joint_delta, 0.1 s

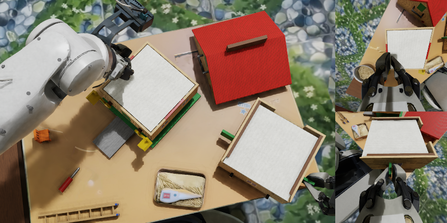R joints -61 6 -18 -106 -50 -1 -45, 196 -301 43, 59 69 -43, 76 -65 0, 6. L joints 35 -62 -24 -89 29 1 -68, 483 48 147, 27 -33 -91, -77 -63 -1, 0. Camera 164 8 949, 25 -4 -97, -14 -99 0

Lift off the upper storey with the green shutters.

R498484496515505506496494 L499497500503501499500500
